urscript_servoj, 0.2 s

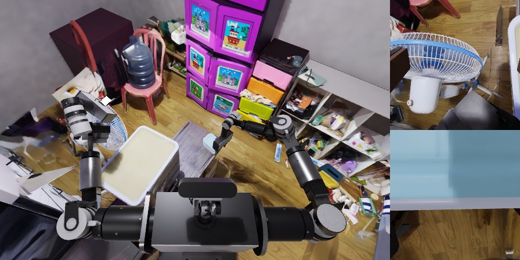R joints -5 97 -29 -46 106 66 7, 561 -155 59, 1 1 -100, 69 -73 0, 74. L joints -12 78 -64 -106 -72 150 -30, 463 430 595, 58 0 -82, -51 -78 -37, 74. Camera -146 41 1333, 56 -1 -83, 0 -100 1
servoj([-0.0930, 1.6907, -0.5043, -0.8039, 1.8579, 1.1484, 0.1268]) # right
rq_move(0) # right
servoj([-0.2048, 1.3552, -1.1101, -1.8466, -1.2494, 2.6118, -0.5223]) # left
rq_move(0) # left

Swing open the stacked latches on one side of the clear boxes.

servoj([-0.1175, 1.7008, -0.5037, -0.7856, 1.8439, 1.1426, 0.1245]) # right
